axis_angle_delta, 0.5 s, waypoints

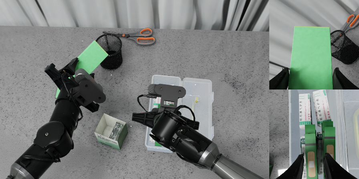R 295 -48 108, 48 -2 -88, -10 -100 -3, 24. L 380 174 215, 96 -12 -26, -28 -58 -76, 55. Camera 3 5 859, 45 4 -89, 4 -100 -2

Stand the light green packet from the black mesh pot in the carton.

right position: 1.8 4.7 5.0; rotation: 0.94 0.33 -0.13 22.5; gripper: 7.4
left position: -2.9 -0.8 -1.1; rotation: 0.78 -0.30 -0.55 13.3; gripper: 4.9
